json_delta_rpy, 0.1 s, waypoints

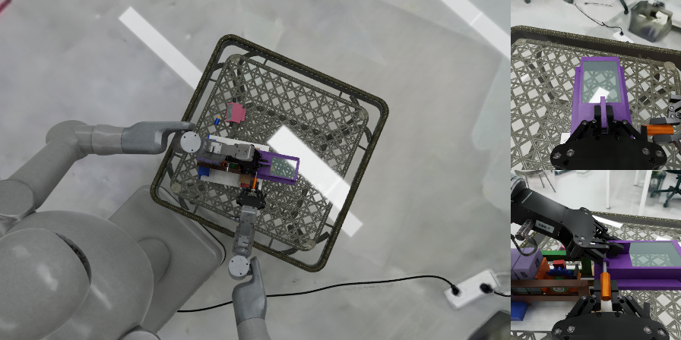R 472 -125 141, 79 55 -28, 57 -82 -1, 11. L 540 -96 152, 49 -72 -50, -82 -57 1, 6. Camera 414 -191 1491, 7 7 -99, 71 -70 0

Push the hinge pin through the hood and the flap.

{"right": {"position": {"x": -5.2, "y": -3.1, "z": -0.1}, "rotation": {"roll": 0.0, "pitch": -0.3, "yaw": 0.2}, "grip": 0.00}, "left": {"position": {"x": 0.0, "y": -0.1, "z": 0.1}, "rotation": {"roll": 0.0, "pitch": 0.0, "yaw": 0.1}, "grip": 0.00}}
